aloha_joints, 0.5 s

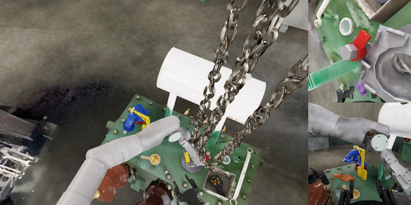R joints 26 58 -78 -113 35 -28 -12, 359 -22 191, 59 80 6, 80 -60 9, 46. L joints -70 9 90 -42 2 -10 -40, 609 -33 45, 33 -52 -79, -68 44 -58, 33. Camera 149 0 1107, 47 22 -86, 43 -90 0
[-1.229, 0.158, 1.567, -0.728, 0.032, -0.177, -0.690, 0.47, 0.462, 1.012, -1.362, -1.976, 0.610, -0.482, -0.212, 0.66]

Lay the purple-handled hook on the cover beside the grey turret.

[-1.224, 0.133, 1.567, -0.687, 0.035, -0.192, -0.684, 0.49, 0.462, 1.012, -1.362, -1.976, 0.610, -0.482, -0.212, 0.65]
